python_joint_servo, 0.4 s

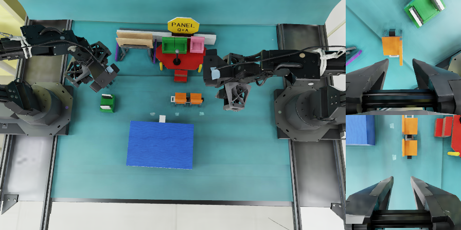R joints -6 -16 29 1 57 -4, 25 -131 199, 1 35 -94, 100 -2 0, 25. L joints 27 -20 44 -1 63 67, 104 262 123, -1 -1 -100, -76 65 0, 34. Camera -205 1 869, 22 0 -97, 2 -100 0
right.servo_j([-0.100, -0.278, 0.500, 0.026, 0.995, -0.078])
right.gripper.move(0.025)
left.servo_j([0.477, -0.344, 0.776, -0.016, 1.106, 1.166])
left.gripper.move(0.034)

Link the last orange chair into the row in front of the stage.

right.servo_j([-0.138, -0.778, 0.779, 0.063, 1.110, -0.130])
left.servo_j([0.483, -0.351, 0.771, -0.017, 1.110, 1.172])
left.gripper.move(0.035)
